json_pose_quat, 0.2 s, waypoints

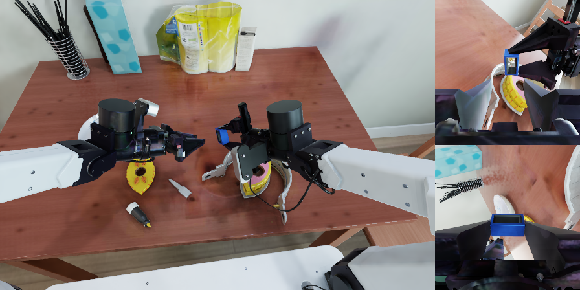R 333 -94 159, 62 64 -46, -47 -17 -87, 40. L 316 -26 171, 30 -88 -38, -75 -46 47, 37. Camera -35 -37 623, 59 -6 -80, -11 -99 0
{"right": {"position": [0.333, -0.094, 0.159], "rotation": [0.501, -0.752, 0.404, -0.141], "gripper": 0.040}, "left": {"position": [0.316, -0.026, 0.171], "rotation": [0.434, 0.778, -0.286, 0.353], "gripper": 0.037}}

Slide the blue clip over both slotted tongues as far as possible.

{"right": {"position": [0.336, -0.094, 0.164], "rotation": [0.509, -0.747, 0.401, -0.147], "gripper": 0.000}, "left": {"position": [0.322, -0.037, 0.172], "rotation": [0.442, 0.767, -0.282, 0.369], "gripper": 0.036}}
